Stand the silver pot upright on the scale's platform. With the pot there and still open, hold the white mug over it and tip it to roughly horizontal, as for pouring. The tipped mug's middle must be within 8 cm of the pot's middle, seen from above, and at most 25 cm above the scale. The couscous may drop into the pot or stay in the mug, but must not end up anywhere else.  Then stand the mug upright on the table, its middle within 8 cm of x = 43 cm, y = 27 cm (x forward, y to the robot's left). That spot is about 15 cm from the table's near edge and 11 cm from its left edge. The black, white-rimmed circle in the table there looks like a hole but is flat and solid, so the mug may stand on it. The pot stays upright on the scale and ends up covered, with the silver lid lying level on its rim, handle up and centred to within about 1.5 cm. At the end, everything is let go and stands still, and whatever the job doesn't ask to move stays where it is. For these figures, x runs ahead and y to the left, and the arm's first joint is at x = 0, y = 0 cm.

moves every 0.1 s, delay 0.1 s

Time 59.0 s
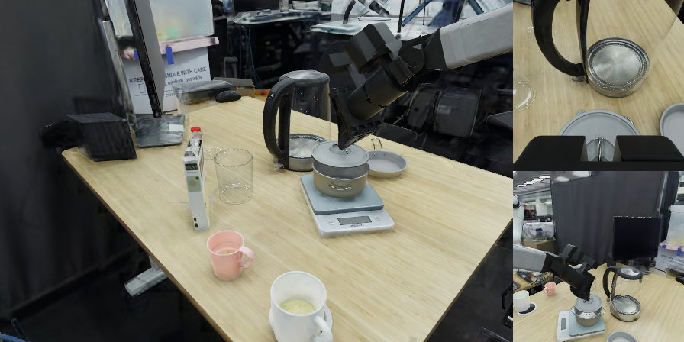C530 R541583415467570563589500546002

R501519499497500497498
R500510499
hold
R500498500
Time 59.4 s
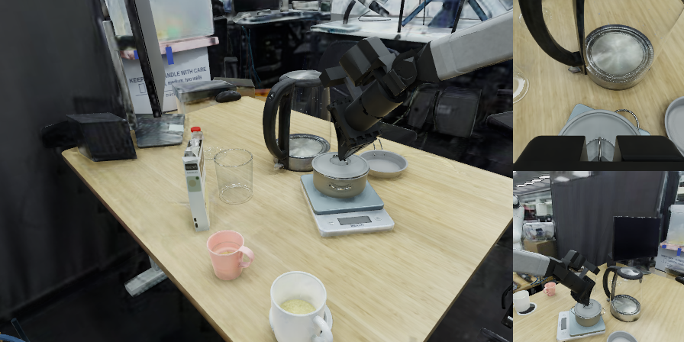C530 R542589414469573561589499546002

R500498500
R500498500
R499498500
R500498501
R499498500
R499498500
R500498501
R499498500
R499498501
R499498501
R499498501
R499498501
R499498501
R499498501
R499498501
R499498501500500501514
R499498500500500501510
R500499500500500500509
hold
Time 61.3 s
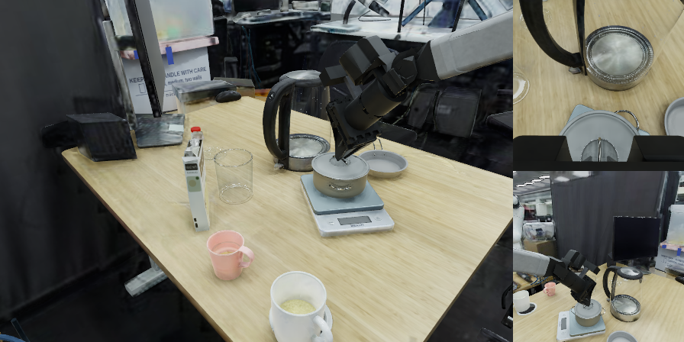C530 R542588415469573561589499546013

hold
hold
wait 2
R501491499503500502505
R501482498506500503505
